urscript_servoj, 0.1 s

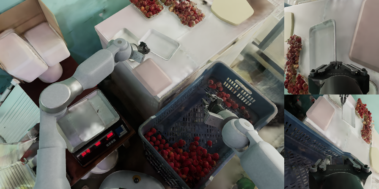R joints -91 -34 49 118 54 -22 -13, 547 -254 385, 69 23 -68, 72 -20 66, 30. L joints 154 69 -100 -49 -21 1 36, 812 52 272, 57 -38 -73, -69 27 -67, 6. Camera 156 -39 1283, 36 7 -93, 20 -98 0
servoj([-1.5807, -0.5977, 0.8513, 2.0561, 0.9492, -0.3897, -0.2325]) # right
rq_move(180) # right
servoj([2.6938, 1.2040, -1.7439, -0.8502, -0.3590, 0.0175, 0.6369]) # left
rq_move(240) # left

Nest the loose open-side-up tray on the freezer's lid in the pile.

rq_move(179) # right
servoj([2.6892, 1.1805, -1.7393, -0.8237, -0.3541, -0.0515, 0.6515]) # left
rq_move(246) # left
